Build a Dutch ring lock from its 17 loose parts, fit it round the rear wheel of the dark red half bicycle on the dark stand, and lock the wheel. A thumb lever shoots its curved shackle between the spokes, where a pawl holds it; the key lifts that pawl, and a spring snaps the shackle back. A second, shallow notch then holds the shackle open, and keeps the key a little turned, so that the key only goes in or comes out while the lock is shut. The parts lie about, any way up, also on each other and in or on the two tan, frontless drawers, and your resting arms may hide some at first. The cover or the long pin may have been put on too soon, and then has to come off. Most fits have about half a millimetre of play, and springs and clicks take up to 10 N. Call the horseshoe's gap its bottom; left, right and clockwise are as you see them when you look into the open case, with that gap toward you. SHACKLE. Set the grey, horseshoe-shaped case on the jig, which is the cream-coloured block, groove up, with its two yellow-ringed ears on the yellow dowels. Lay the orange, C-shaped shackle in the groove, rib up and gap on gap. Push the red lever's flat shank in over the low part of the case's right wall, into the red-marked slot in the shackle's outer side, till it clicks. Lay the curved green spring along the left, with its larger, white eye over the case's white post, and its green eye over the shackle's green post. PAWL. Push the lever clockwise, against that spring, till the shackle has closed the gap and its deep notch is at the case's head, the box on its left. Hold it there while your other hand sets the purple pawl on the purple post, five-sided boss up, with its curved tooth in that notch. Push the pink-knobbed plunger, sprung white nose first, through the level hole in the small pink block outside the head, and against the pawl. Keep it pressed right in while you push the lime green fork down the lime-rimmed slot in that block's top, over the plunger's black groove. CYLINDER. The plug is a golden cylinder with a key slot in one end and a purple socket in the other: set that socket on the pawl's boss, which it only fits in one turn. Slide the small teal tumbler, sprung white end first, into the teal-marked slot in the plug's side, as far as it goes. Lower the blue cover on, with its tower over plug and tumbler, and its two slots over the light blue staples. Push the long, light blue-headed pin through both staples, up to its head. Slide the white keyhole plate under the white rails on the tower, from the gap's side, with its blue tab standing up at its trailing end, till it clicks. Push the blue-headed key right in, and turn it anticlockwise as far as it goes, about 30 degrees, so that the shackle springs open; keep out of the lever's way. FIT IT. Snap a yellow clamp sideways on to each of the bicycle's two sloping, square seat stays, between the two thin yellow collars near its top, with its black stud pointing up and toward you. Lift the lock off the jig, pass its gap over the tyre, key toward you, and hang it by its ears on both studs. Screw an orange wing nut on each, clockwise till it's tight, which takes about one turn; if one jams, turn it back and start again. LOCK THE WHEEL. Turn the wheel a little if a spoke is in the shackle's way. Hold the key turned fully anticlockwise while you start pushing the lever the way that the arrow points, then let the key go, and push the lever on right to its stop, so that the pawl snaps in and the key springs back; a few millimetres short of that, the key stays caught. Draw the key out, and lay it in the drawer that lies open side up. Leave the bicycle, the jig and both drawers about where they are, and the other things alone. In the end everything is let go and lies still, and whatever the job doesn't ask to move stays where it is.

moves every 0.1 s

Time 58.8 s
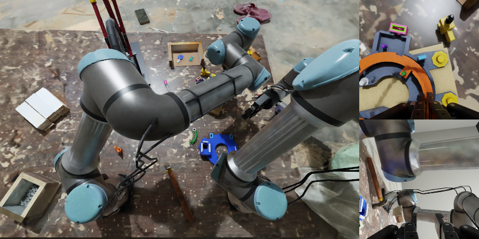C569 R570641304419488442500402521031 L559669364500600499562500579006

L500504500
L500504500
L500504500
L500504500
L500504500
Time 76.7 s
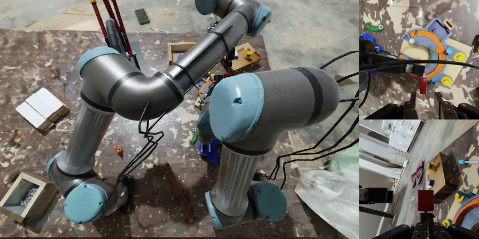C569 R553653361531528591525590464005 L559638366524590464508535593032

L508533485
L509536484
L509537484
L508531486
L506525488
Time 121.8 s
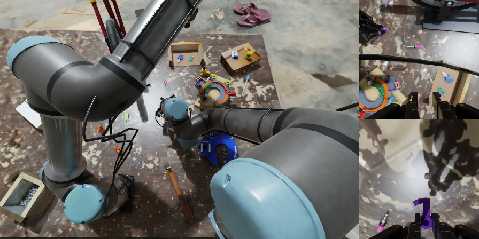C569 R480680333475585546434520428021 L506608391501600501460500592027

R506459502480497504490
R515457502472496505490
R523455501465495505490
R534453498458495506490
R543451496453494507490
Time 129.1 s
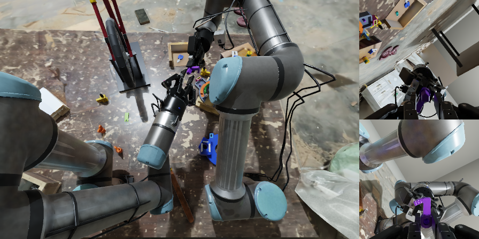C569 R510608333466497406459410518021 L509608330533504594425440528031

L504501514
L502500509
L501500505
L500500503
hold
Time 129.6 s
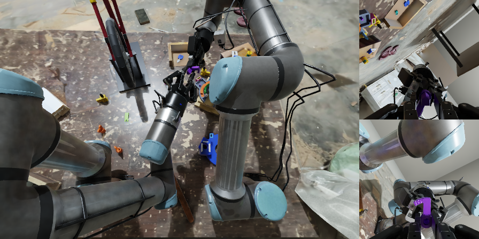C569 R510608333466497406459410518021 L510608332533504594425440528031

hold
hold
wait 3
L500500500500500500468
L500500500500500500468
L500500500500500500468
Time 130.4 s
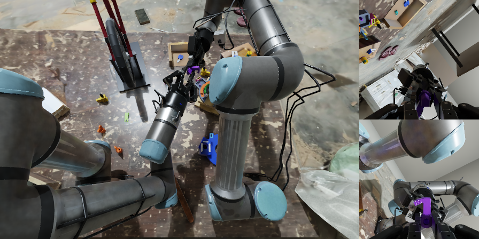C569 R510608333466497406459410518021 L510608333533504594425440528024

hold
L500500500500500500482
L500500500500500500486
L500500500500500500486
L500500500500500500486
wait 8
R500500500500500500514
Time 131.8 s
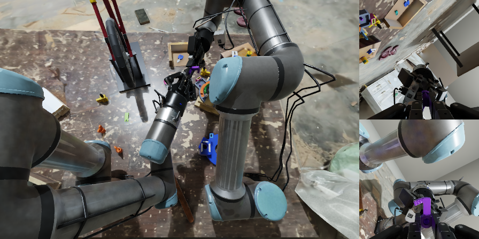C569 R510608333466497406459410518021 L510608333533504594425440528013

R500500500500500500514
R500500500500500500514
R500500500500500500514
R500499500500500500507
hold
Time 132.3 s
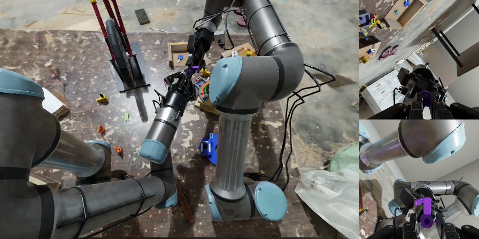C569 R510608333466497406459410518034 L510608333533504594425440528013

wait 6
R502501505
R503501509
R507501518
R510502525
R512502530
R513502533
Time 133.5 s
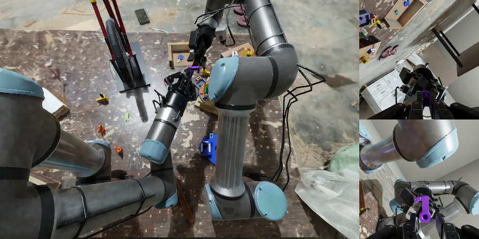C569 R512608339466497406459410517034 L510608333533504594425440528013

R511502530
R510502525
R507502517
R505501511
R503501506
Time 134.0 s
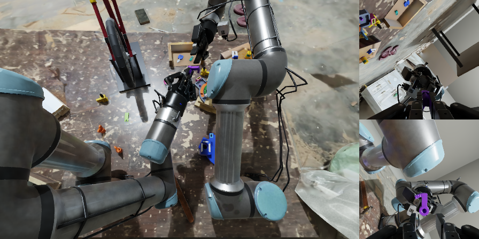C569 R515608346466497406459410517034 L510608333533504594425440528013

R501501503
hold
hold
hold
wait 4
R504503500503499500492
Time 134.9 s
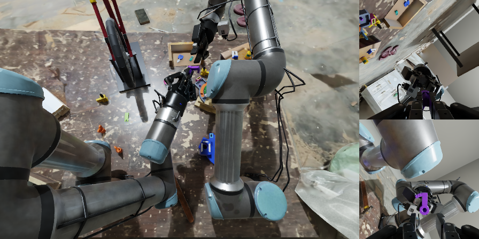C569 R515609346466497406459410518034 L510608333533504594425440528013

R507506500505499501492
R515513500511498502492
R521518500516496502490
R531527500524495504500
R539535500530493505500
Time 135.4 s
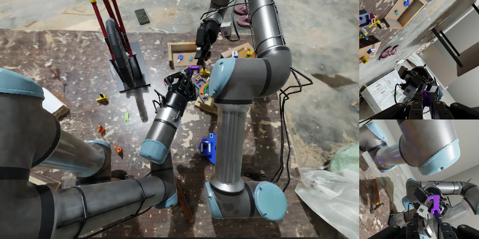C569 R520614347469508405460408505025 L510608333533504594425440528013

R548544500538491506500
R556551501544490507500
R562556501548489507500 L501503502497499500490
R565559502551488507500 L502506504494498500490
R567560502552488507500 L505514509487496501490
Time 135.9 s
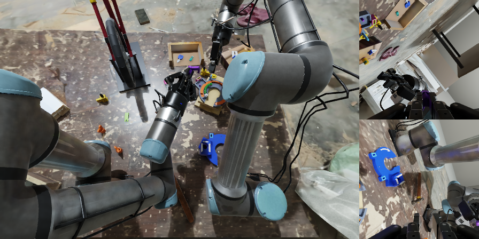C569 R536629347476547415469413461024 L510609333532506594425441529013

R568561503553487507500 L508521513481494501490
R568561503553487507500 L512530519473491501490
R568561503554487507500 L515539523466489502490
R568560503553487507500 L517547528458487502490
R567559503553487507500 L518553531453485502490
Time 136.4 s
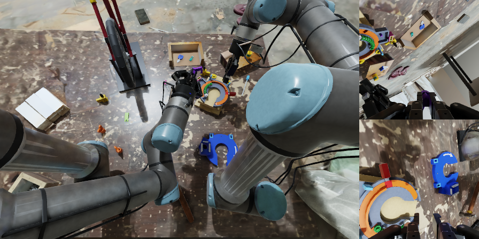C569 R557648349479583449484446418024 L515618339525532591423449539013

R562554503549488507500 L519557533448483503490
R558550502546489506500 L519560534445482503490
R549542502539491505500 L519561534443481503490
R542535501533492504500 L519562534443480503490
R531526501526494503500 L519560533444480503490
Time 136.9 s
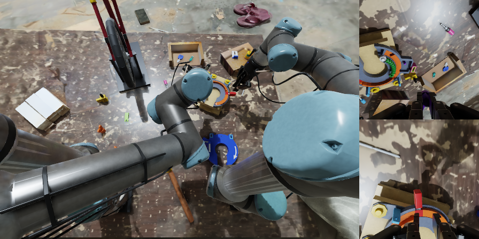C569 R573663350475596488495486401024 L522635349510576564417471547013

R523519501520495502500 L520559532445481503490
R515512501513496501500 L520556531446482503490
R509507500508498501500 L520554530448483503490
R505503500504498500500 L518550527454485502490
R502501500 L516547524459486502490
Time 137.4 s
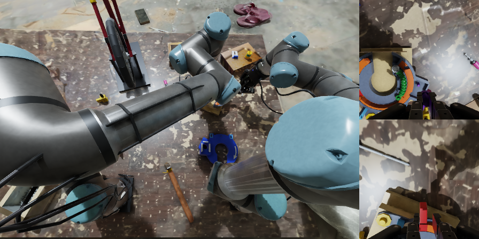C569 R578667350474597500499499400024 L528652359500599516409494541013

L512543518470489501490
L509541513478492501490
L506536508486495501490
L503532504492497501490
L502523502496499500490
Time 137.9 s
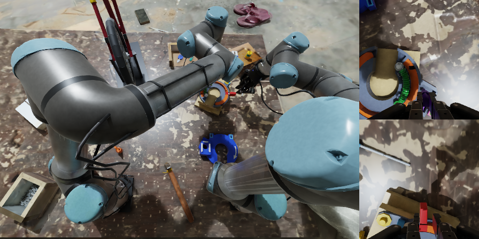C569 R578667350474597500500500400024 L530663363499600493406502534013

L501515501
L501509501
L500506500
L499504500
L499503500
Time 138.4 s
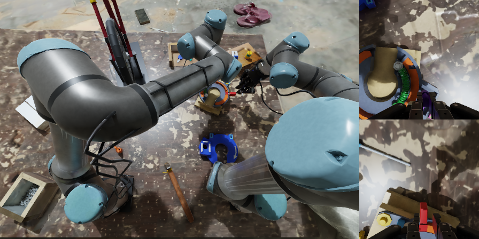C569 R578667350474597500500500400024 L531666363500600492406502534013

hold
hold
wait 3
R499506501
R497511502
R496517502500499500500
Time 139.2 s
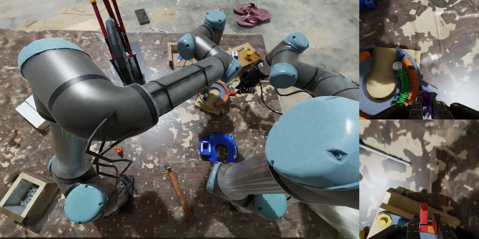C569 R578668350474597500500500400024 L530667363500600492406502534013

R495517501
R495519500
R494520500
R494522500
R495519500
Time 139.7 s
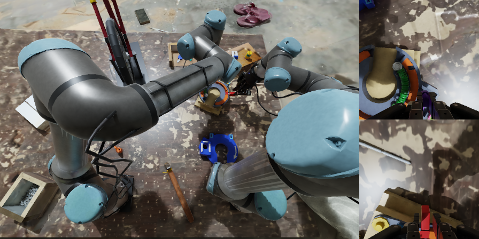C569 R576673351474597500501500400024 L530667363499600492406502534013

R495515494500506501500
R496510488500513501500
R496507487500514501500
R497503483500518500500
R496502481500520500500
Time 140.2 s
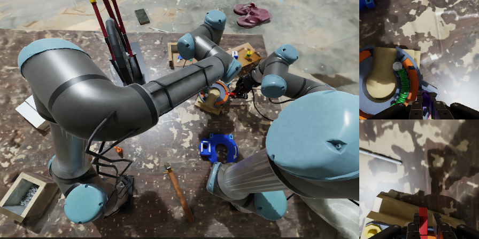C569 R575676348474597503489500401024 L530667363500600492406502534013

R496501482500519500500
R495501481500521500500
R494501480500523500500
R494500482500521500500
R492500481500523500500
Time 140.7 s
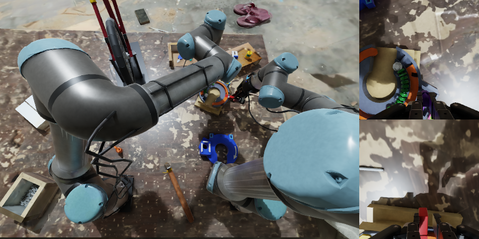C569 R574677342475597508468500405024 L530666363500600492406502534013

R491500480500523500500
R491500482500521500500
R489500482500522500500
R488501482500522500500
R488501484500521500500
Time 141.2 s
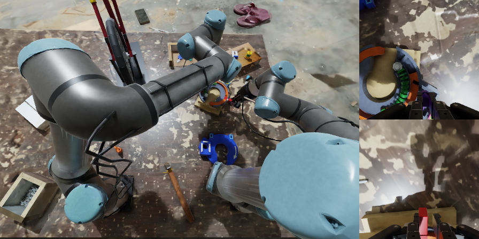C569 R571676337478597514447500415024 L530666363500600492406502534013

R488501485500521500500
R488501486500520500500
R488500487500519500500
R489500488500517500500
R490500489500515500500
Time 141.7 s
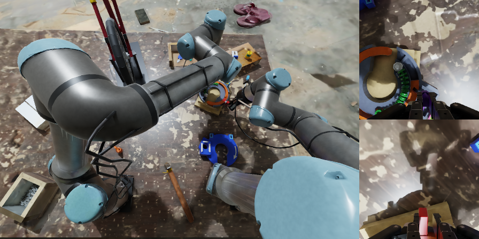C569 R568677333481597518431500428024 L530666363500600492406502534013

R490500491500514500500
R491501492500513500500
R491501493500512500500
R492501493500510500500
R493501494500509501500
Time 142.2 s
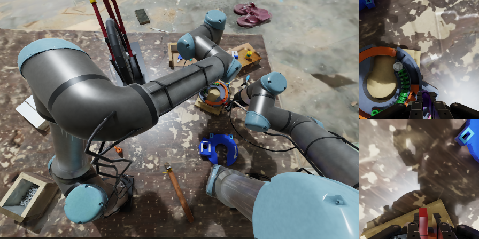C569 R565677331484597520422500438024 L530666363500600492406502534013

R494500495500508501500
R494500495500507500500
R494500496500507500500
R495500496500506500500
R495501496500506500500
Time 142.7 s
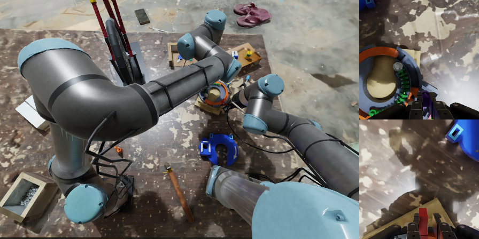C569 R563676330485597521417500444024 L530666363500600492406502534013

R495501497500505500500
R496501497500505500500
R496501497500504500500
R496500497500504500500
R496500497500504500500
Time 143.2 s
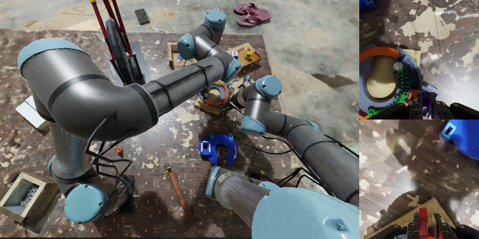C569 R562677329486597522415500448024 L530666363500600492406502534013

R496500497500504500500
R496500497500505500500
R496501497500505500500
R496501497500505500500
R496501497500504500500
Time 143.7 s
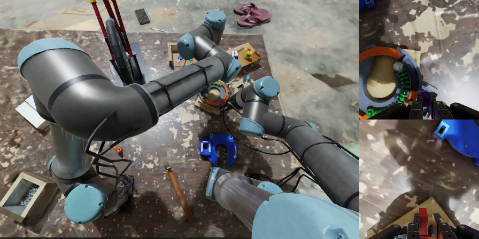C569 R561677328488597523412500452024 L530666363500600492406502534013

R497501498
R498500498
R498500499
hold
hold
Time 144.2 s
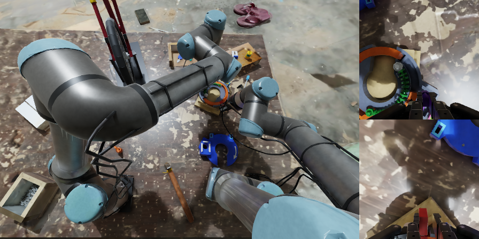C569 R561677328488597523411500454024 L530666363500600492406502534013

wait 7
L500502500
L500503500500501501490
L500505500500502501490
L500506500
L500507500499503501490
L500506500
L501506500
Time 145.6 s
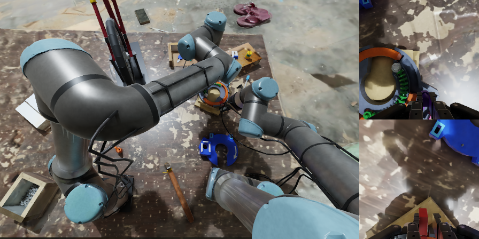C569 R560677328488597523411500454024 L530668363499600492407502536013

L501505501
L501504501
L501504501
L501504501
L501504501
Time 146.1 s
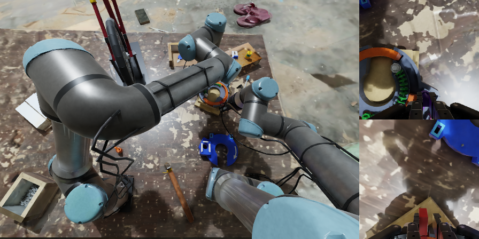C569 R560677328488597523411500454024 L530669363498600491407502537013

L501505501
L500504500
L500505500
L500505500
L500505500
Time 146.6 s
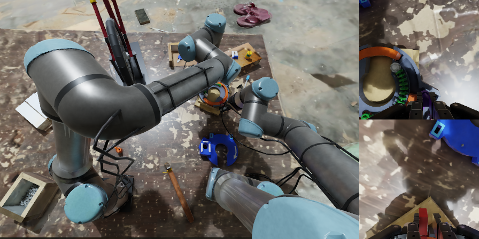C569 R560677328488597523411500454024 L530670363498600491407502537013

L500505500
L500504500
L500503500
L500502500
L500502500
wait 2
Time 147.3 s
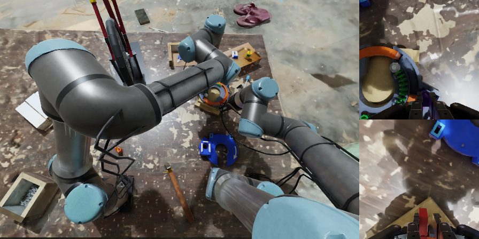C569 R560677328488597523411500454024 L530671363498600491407502537013

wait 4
L500501500
L500502500
L500503500
L500504500
L500504500
L500504500
L500505499
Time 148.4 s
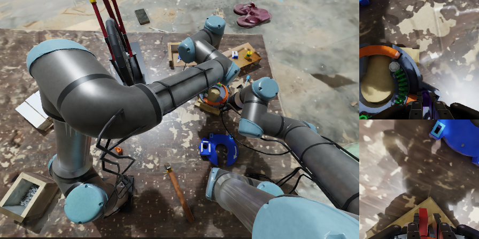C569 R561677328488597523411500454024 L531672363499600492407502537013

L499505499
L500504499
L500502499
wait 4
L499500499
L499500500
L500501500
L500502500
hold
L500502499
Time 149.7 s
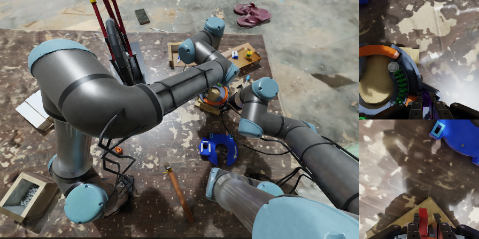C569 R561677328488597523411500454024 L530673363498600491407502537013

L500502499
L500502499
L500503499
L500503500
L500502500
hold
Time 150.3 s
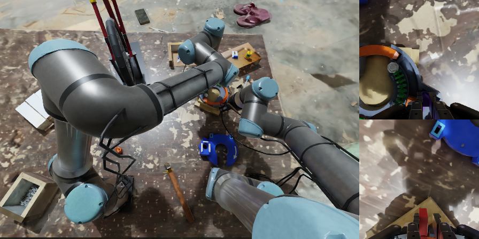C569 R561677328488597523411500454024 L530674363498600491407502537013

hold
hold
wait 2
L500500500500500500514
L500500500500500500512
L500500500500500500512
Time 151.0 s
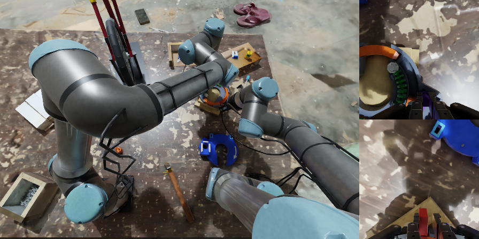C569 R561677328488597523411500454024 L530674363498600491407502537016

L500500500500500500512
L500500501501500500506
hold
hold
hold
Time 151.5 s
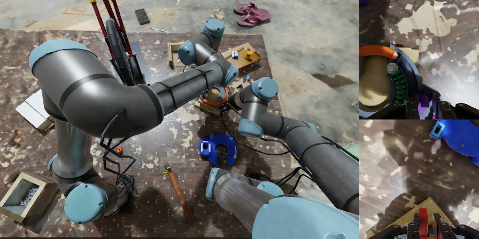C569 R561677328488597523411500454024 L530674363498600491407501537025

hold
L501498500
L501498500
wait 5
R501500500500499500500
R502500501500498500500
R503500501500497500500
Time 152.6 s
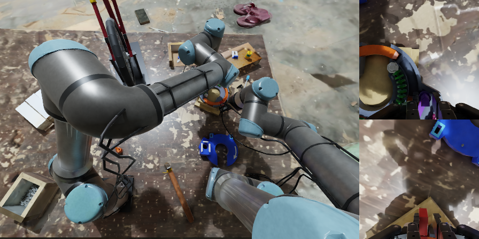C569 R561677328488597523411500454024 L530674363498600492407501537025

R504500501500496500500
R504500502500496500500
R504500502501496500500
R504500502501495500500
R504500502500495500500
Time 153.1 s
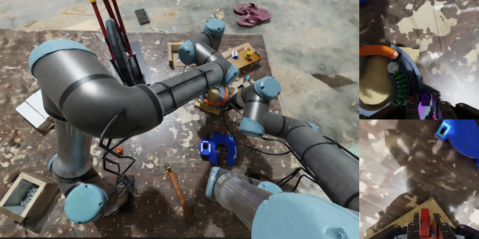C569 R562677328487596523413500450024 L530674363498600492407501537025

R504501502500495500500
R504501502500496500500
R503500502500497500500
R502500501
hold
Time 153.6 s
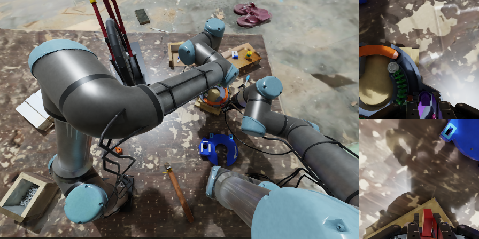C569 R563677329486596522415500447024 L530674363498600492407501537025

hold
hold
hold
R501493499 L499493501
R502486497 L499486501
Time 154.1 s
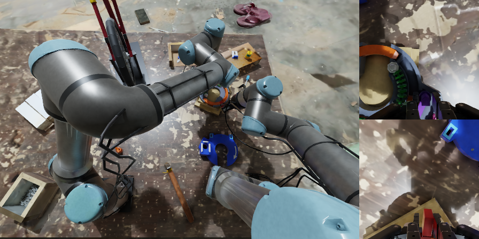C569 R563676329486597522416500446024 L530674363498600492407501537025

R504473494 L499475502
R505462492 L498465503
R506461491 L494464501500499499520
R505463491 L490467499500499499520
R504473494 L481476494500497499520
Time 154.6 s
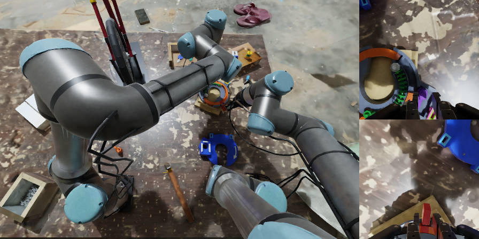C569 R564667327486597522416500446024 L529666363498600492407501536032

R502482496 L473484489500496500520
R501490498 L457494481501494500507
R500495499 L444501475501493500500
R500497499 L427506468502491500500
L414510462502489500500
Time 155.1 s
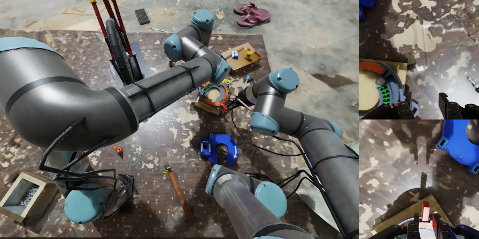C569 R565664326486597522416500446024 L516664357499600492405501531045

L405513457503488500500
L399514454503487500500
L396515452503487500500
L394515451503486500500
L394516451503486500500
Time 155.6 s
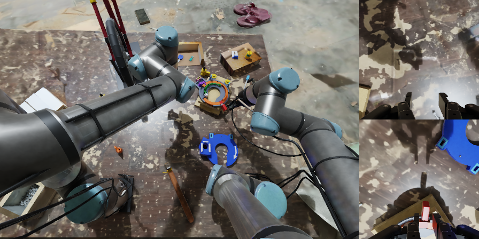C569 R565663326486596522416500446024 L486668344500600495402500518045

L394516451503486500500
L394516451503486500500
L394516451503487500500
L396516452503487500500
L399516453503487500500
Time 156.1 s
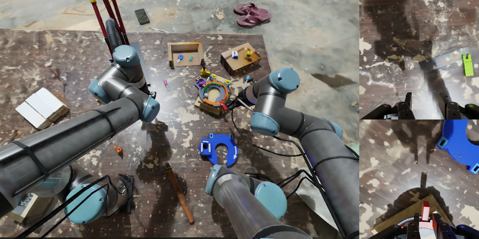C569 R565663326486596522416500446024 L455673329500600498400500504045

L410514458502489500500
L420512463502490500500
L438509471502492500500
L452507477501494500500
L469504485501496500500
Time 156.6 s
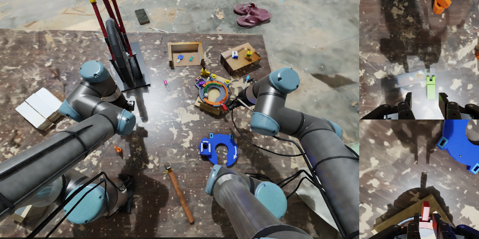C569 R565663326486596522416500446024 L433676318500600500400500495045

L482503491
L490501495
L495500498
L497500499
hold
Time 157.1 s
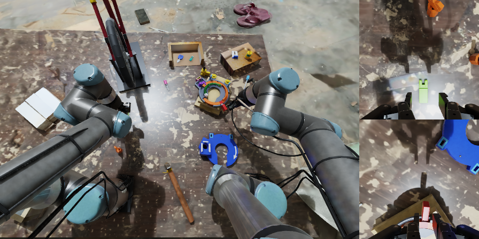C569 R565663326486596522416500446024 L429677316500600500400500493045

hold
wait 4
L501506500
L501513500
L501525500
L501536500
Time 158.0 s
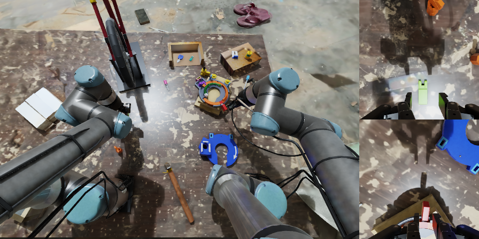C569 R565663326486596522416500446024 L429680317500600501400500493045

L501540500
L501541500
L500535499
L500529499
L500523499
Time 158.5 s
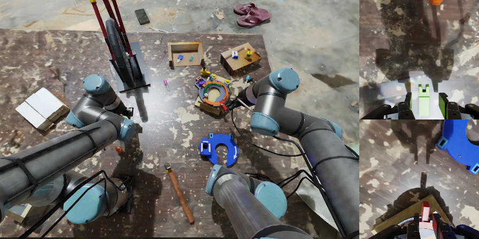C569 R565663326486596522416500446024 L429690317500600501400500493045

L500519499
L500513500
L501509500
L501505500
L501503500
